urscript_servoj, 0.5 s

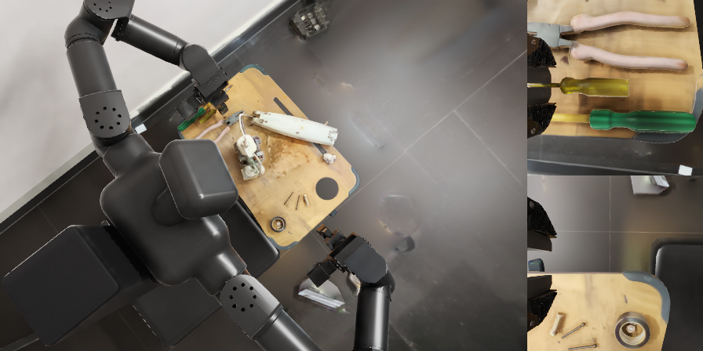R joints -86 -85 110 -119 47 -47 39, 264 -299 109, 0 20 -98, -4 98 20, 25. L joints -77 71 -112 -118 -44 -27 -57, 276 270 47, 0 0 -100, -4 100 0, 4. Camera 126 -145 1460, 8 9 -99, 77 -64 0
servoj([-1.5062, -1.4817, 1.9230, -2.0698, 0.8191, -0.8224, 0.6744]) # right
rq_move(179) # right
servoj([-1.3484, 1.2319, -1.9512, -2.0574, -0.7616, -0.4633, -0.9968]) # left
rq_move(243) # left

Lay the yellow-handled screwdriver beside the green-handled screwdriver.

servoj([-1.2924, 1.2045, -1.9327, -2.0149, -0.7933, -0.4540, -0.9655]) # left
rq_move(255) # left
